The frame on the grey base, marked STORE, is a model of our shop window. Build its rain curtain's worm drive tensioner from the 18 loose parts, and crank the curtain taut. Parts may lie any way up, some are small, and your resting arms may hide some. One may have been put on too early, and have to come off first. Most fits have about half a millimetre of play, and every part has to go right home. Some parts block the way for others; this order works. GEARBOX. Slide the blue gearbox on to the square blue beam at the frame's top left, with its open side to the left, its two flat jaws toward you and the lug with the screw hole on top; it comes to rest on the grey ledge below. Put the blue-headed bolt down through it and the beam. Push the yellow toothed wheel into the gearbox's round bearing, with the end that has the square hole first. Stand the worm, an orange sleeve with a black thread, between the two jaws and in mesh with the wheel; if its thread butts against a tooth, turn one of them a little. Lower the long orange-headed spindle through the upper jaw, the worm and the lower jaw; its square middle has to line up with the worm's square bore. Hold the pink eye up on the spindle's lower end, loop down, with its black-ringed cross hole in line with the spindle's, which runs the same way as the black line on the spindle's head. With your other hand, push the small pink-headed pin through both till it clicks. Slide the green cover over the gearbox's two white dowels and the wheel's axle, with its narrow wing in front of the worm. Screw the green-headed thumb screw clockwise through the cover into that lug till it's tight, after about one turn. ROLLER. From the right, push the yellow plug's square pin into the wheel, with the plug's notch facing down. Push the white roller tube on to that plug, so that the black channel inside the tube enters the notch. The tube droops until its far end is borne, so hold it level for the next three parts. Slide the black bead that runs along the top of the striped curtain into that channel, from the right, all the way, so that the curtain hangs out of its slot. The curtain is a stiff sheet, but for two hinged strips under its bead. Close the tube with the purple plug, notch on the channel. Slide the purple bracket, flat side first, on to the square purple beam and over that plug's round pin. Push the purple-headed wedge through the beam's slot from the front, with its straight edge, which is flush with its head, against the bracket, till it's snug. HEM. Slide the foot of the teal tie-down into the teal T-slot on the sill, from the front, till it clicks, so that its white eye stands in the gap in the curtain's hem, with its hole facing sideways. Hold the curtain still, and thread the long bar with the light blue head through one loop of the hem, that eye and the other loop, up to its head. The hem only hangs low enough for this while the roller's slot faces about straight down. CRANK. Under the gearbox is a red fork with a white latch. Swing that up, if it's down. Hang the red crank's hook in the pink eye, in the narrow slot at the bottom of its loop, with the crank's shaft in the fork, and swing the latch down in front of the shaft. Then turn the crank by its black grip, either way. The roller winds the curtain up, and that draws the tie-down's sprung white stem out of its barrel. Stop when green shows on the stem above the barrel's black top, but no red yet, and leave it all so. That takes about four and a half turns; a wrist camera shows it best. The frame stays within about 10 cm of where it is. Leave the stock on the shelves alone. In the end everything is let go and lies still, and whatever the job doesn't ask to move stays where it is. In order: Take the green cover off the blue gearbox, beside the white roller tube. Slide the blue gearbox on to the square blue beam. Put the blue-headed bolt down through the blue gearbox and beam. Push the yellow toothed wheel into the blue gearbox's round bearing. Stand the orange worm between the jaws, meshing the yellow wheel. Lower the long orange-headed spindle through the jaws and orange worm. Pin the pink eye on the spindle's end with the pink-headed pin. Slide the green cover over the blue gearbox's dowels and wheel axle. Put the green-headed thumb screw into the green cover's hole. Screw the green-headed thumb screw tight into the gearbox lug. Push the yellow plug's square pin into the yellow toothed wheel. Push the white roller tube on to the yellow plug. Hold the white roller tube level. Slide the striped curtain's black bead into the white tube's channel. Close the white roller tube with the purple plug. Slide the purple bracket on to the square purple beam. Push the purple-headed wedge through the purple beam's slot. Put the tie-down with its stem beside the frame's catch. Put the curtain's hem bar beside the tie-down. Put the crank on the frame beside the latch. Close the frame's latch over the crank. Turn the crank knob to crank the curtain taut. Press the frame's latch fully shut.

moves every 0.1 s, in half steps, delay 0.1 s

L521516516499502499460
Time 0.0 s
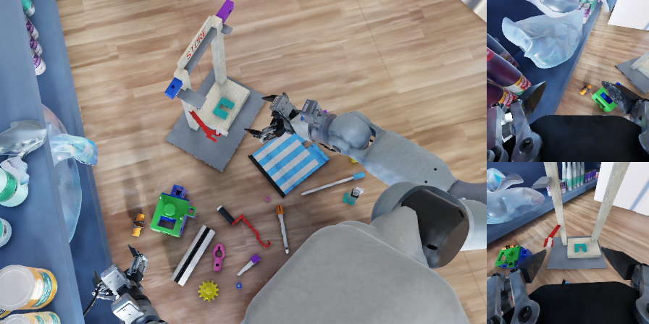C574 R505799369426555539548503588102e628735284 L417801276451557566579498561102e502746151

L540532531496504498460
L554540540496506496468
L555538539496506496488e486510511
L554538537497504497500e483508511
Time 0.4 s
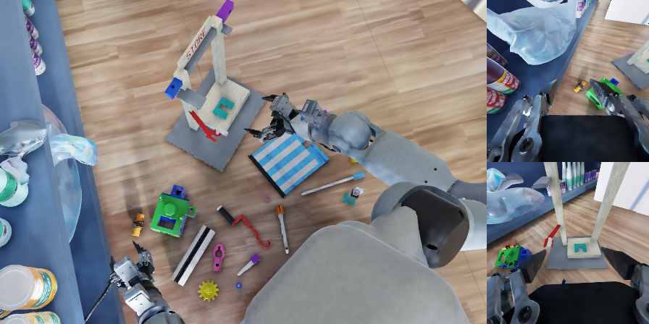C574 R505799369426555539548503588102e628735284 L425808282454560565581498559061e502748154

L557538537496506498500
L558540536494506497500
L557538537496506496500
L554538534496504496500e485512519
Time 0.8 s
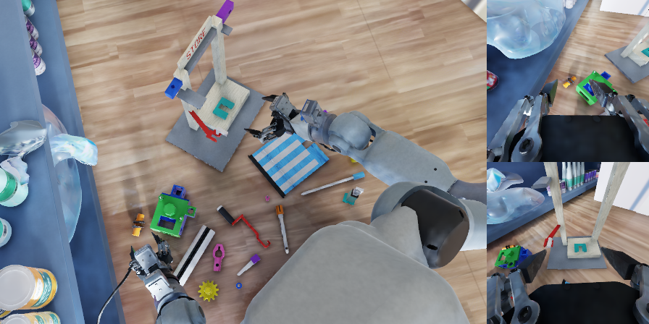C574 R505799369426555539548503588102e628735284 L437815289457563565583498556061e501750157

L553540536494504497500e475514520
L553540538493508498500
L548536537494506497500
L529524525
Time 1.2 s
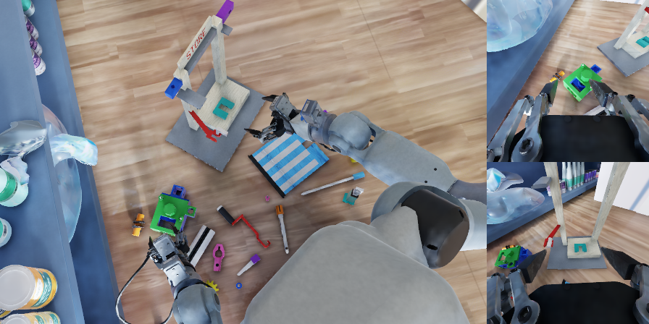C574 R505799369426555539548503588102e628735284 L446823295461566564585499553061e498753161

L518522525496504498500e470510517
L509524524496504498500e457512518
L508520526496506498500
L509518519
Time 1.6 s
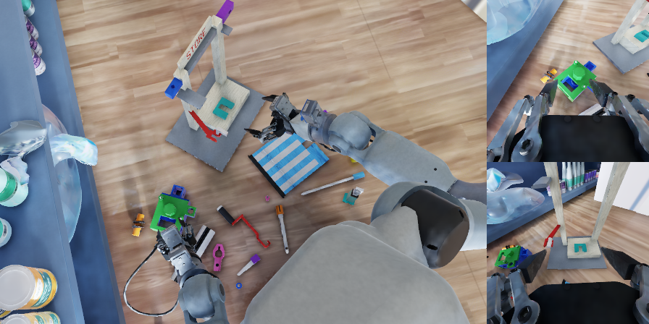C574 R505799369426555539548503588102e628735284 L449828300463569563586499551061e495755165

L507514516496502498500
L508512514e468506513
L504508516e460504510
L502508514499504501500
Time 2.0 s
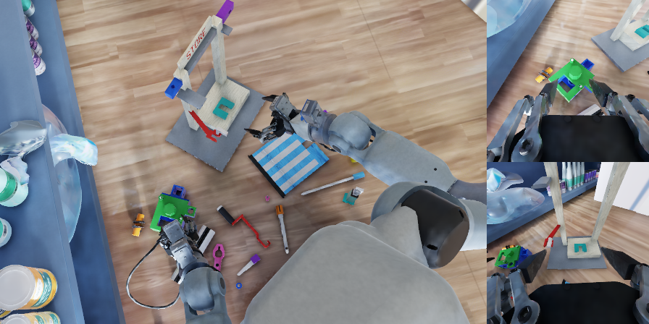C574 R505799369426555539548503588102e628735284 L450830302464570562586499551061e491756168

L507510513
L503508509499502499500
L503504506e481502506
L500500506e481500504
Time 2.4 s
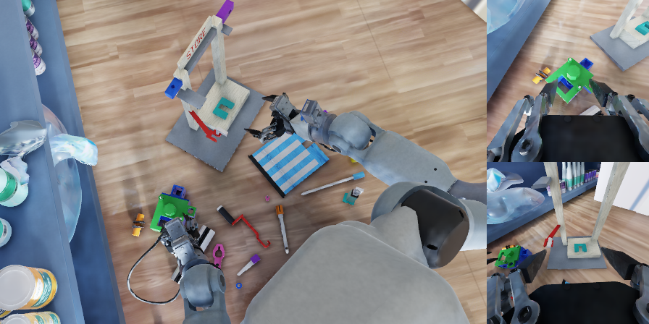C574 R505799369426555539548503588102e628735284 L452832304466571562587498550061e488757169

hold
hold
hold
hold
L491518514499500501487
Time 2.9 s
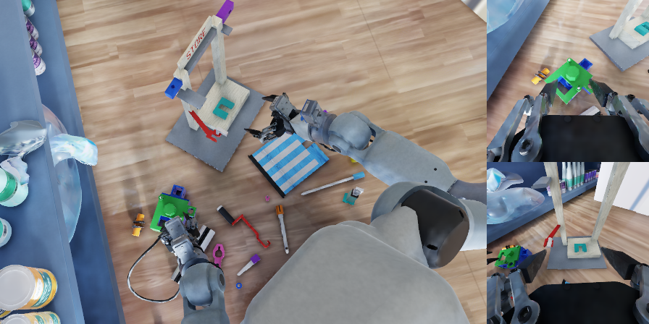C574 R505799369426555539548503588102e628735284 L451832304466571562587499549061e486757171

L485532525499500501487
L488532528500502500491
L491528522e469506526
L491522517e467504523
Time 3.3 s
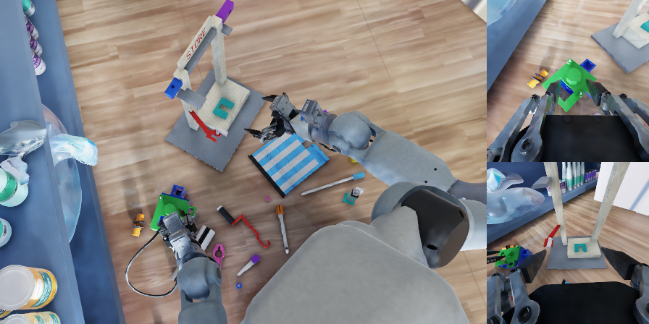C574 R505799369426555539548503588102e628735284 L449837309466571562587498549049e484758175

L490518515
L494510508
L498510510
L500510511e480500514
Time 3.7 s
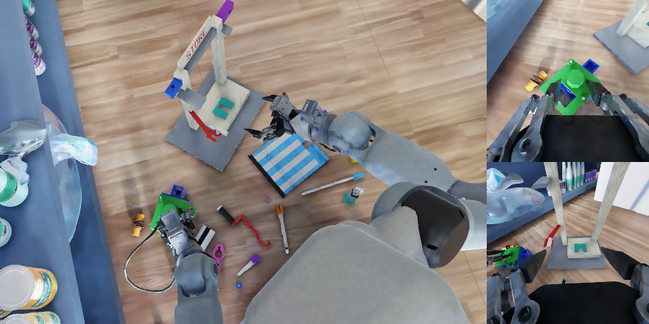C574 R505799369426555539548503588102e628735284 L447840310466571562587499549049e480758178

L498510513e475500515
L493510510
L495510510
L498508507
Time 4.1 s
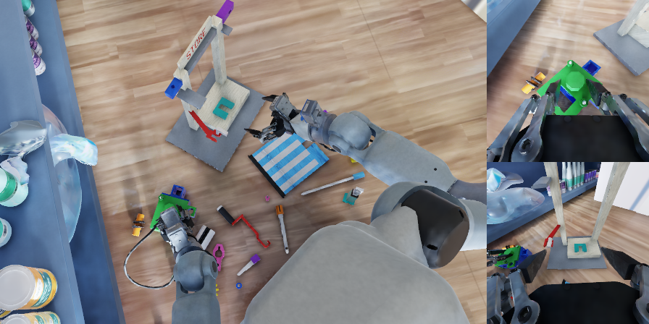C574 R505799369426555539548503588102e628735284 L446842312466571561587500549049e477759180

L503502506
L503500503e490500504
L503500503e490500504
hold
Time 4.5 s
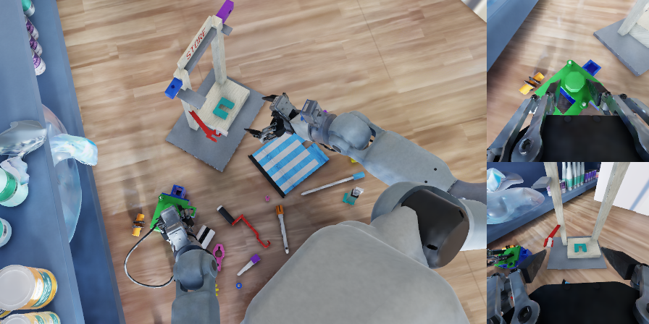C574 R505799369426555539548503588102e628735284 L446842313466571562587499549049e477759181

L499500501499500501460
L501500501500500500460
L500498503500498500463
L500498500500498500470
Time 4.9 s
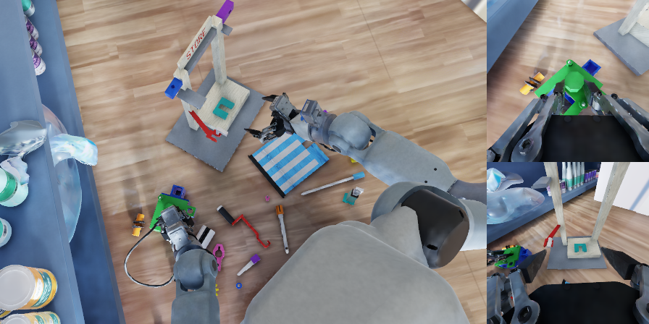C574 R505799369426555539548503588102e628735284 L446843313466571561587500549032e476759181

L501498501500500500470
L501500501500500500469
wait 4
L500488500
L500476500
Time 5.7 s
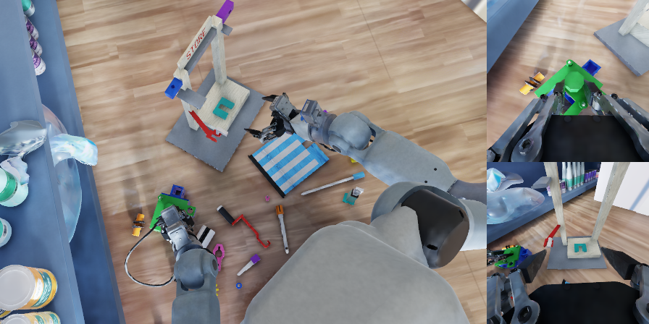C574 R505799369426555539548503588102e628735284 L446842313466571561587500549032e476759181

L499468501
L499470499
L497472497e479494489
L499472496e476492489
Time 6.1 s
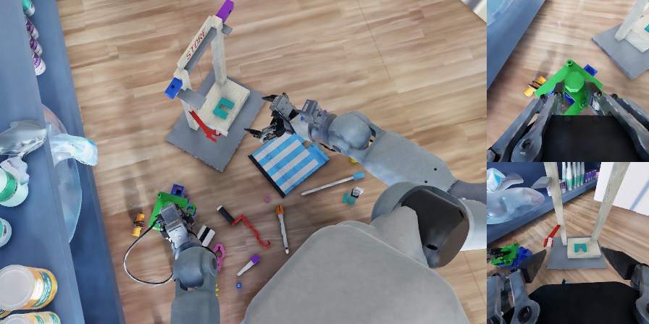C574 R505799369426555539548503588102e628735284 L447836313466571561587499550032e475758180

L497480500
L501490504
hold
hold
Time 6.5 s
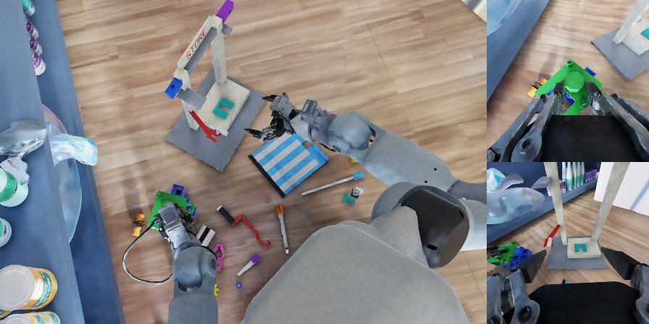C574 R505799369426555539548503588102e628735284 L446834313466571561587499549032e473757178

hold
L495482480
L490464463
L496468443494490497490
L509482431486480494490
L519492447489482494490e522498479
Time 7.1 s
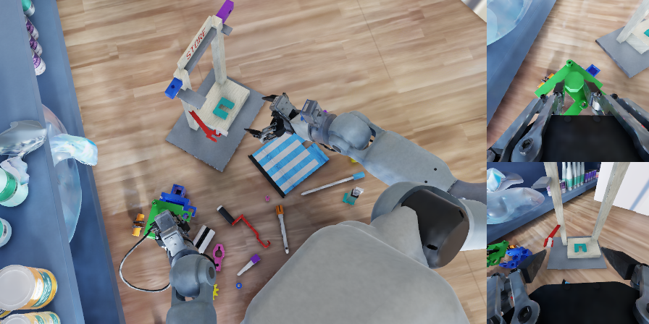C574 R505799369426555539548503588102e628735284 L445830302463575554584502555032e474756172

L516498450492484494490e509494478
L511506435490486495490
L516508430490486495490
L514512427489486497490
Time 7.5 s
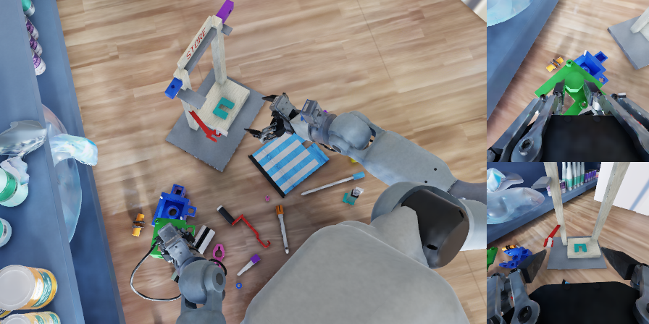C574 R505799369426555539548503588102e628735284 L448830291460580545577503564032e478755167

L512514425489486497490e505486468
L511516430490486495490e495486469
L509516431490490498490
L514518430490490498490
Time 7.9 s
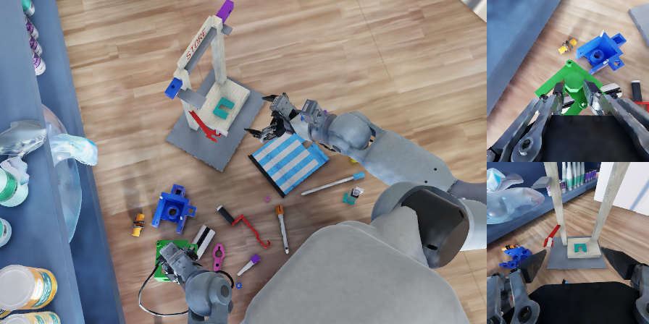C574 R505799369426555539548503588102e628735284 L450833277458583535571506570032e480752161

L511520427490490498490
L505520427490490498490e492482469
L502522426492490500490e487480468
L502522432490492501490
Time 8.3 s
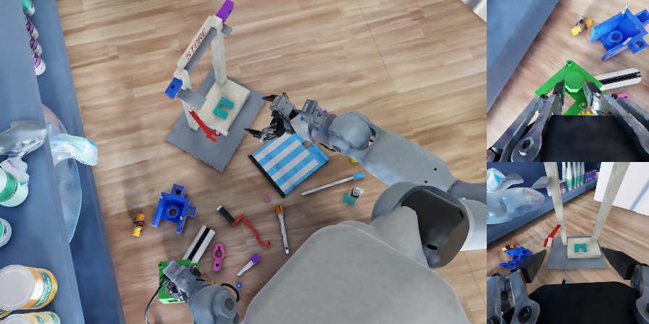C574 R505799369426555539548503588102e628735284 L450837263456586527566511575032e481749155

L505526429490492501490
L497528426489492502490
L490528425487492504490
L470522451486492508490
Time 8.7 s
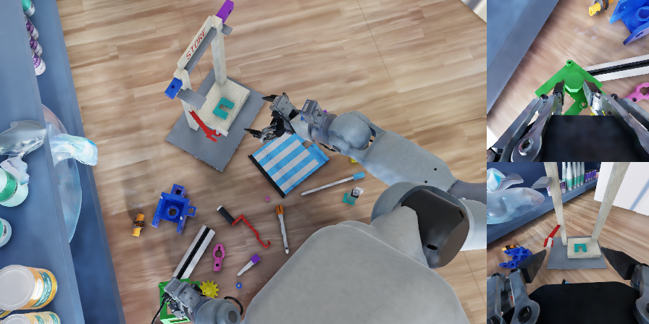C574 R505799369426555539548503588102e628735284 L451842250453587518562517577032e481747152

L456518473484492509490
L454512491487492509490e486518532
L466508496493494507490e481512523
L486514500
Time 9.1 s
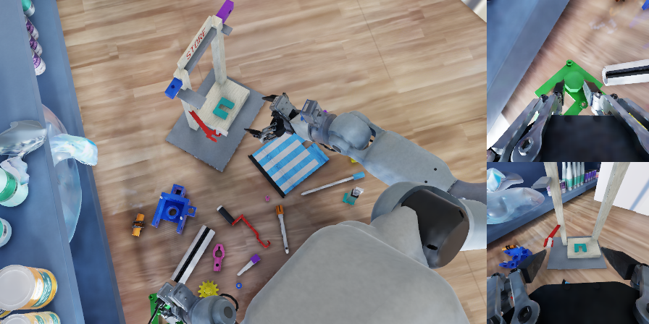C574 R505799369426555539548503588102e628735284 L443844246448585508556527578032e481749154

L497522497
L500516497
L500514500
L499514501
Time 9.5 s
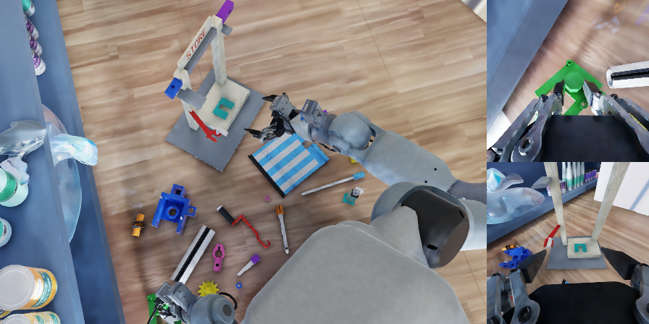C574 R505799369426555539548503588102e628735284 L442848246447585508556528578032e480749156

L500516500
L501514501
L501516501
L501516501e488502508
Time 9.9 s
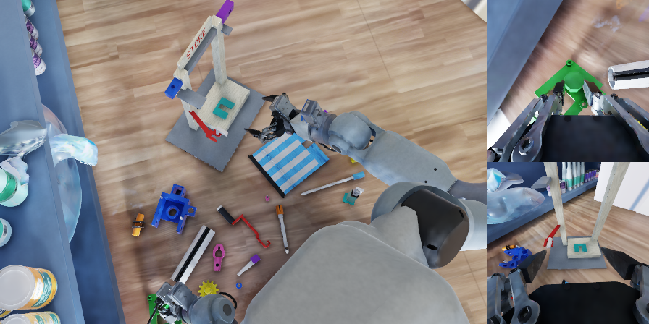C574 R505799369426555539548503588102e628735284 L442850246447585508556528578032e480750157

L501510499e489500505
L499504499
L497502497
L497502497
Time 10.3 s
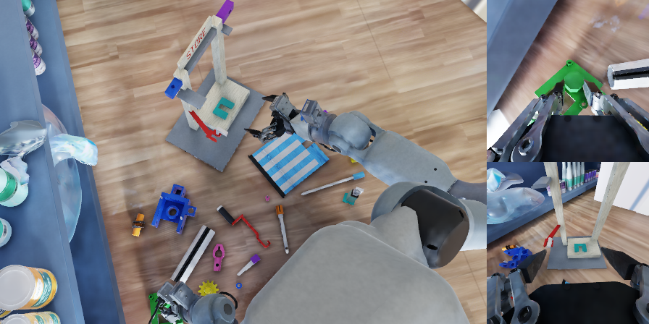C574 R505799369426555539548503588102e628735284 L443852246447585508556528578032e478750158

L497502497
L497502497
hold
L500502497500500500516
L500500497500500500516
L501500499500500500514
L503500500500500500505
hold
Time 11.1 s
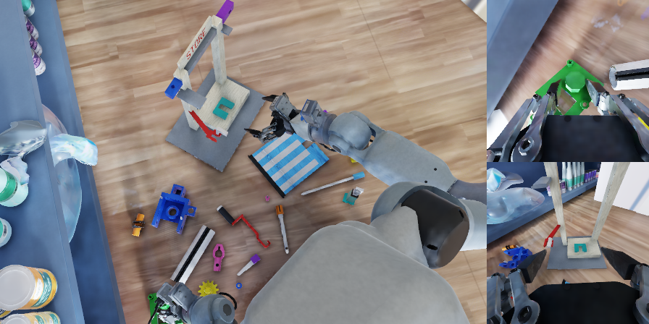C574 R505799369426555539548503588102e628735284 L442852246447585508556528578046e479750157

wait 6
L513480499500500500492
L523462498500500500492
L531452498500502500494
L530450497
